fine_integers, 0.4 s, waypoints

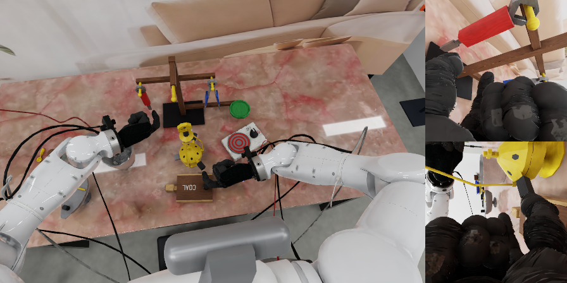R 335 -63 95, 48 57 -66, 50 -80 -33, 30, tips 10 -125 199, 7 -168 198, 8 -122 130, 21 -121 123, 31 -118 111. L 550 120 169, 87 -12 -49, -9 -99 10, 36, tips -12 118 190, -11 169 193, -1 122 125, 9 123 120, 18 125 100. Camera 78 -32 914, 40 -7 -91, -17 -99 0
33537,-6281,9476,-24269,-5126,-8779,2953,970,-12463,19948,731,-16816,19824,828,-12191,12964,2118,-12057,12329,3140,-11806,11123,55017,12030,16855,26034,-386,15212,3587,-1165,11773,19032,-1091,16921,19278,-94,12182,12541,869,12301,11976,1769,12487,10042

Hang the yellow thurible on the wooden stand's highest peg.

33803,-6176,10078,-24085,-4016,-7501,3232,1009,-12483,19935,752,-16775,19805,827,-12191,12963,2118,-12057,12328,3149,-11804,11136,54872,14670,16117,26481,1284,14617,3790,-1151,11782,19028,-1089,16918,19276,-93,12182,12542,876,12299,11985,1775,12484,10049
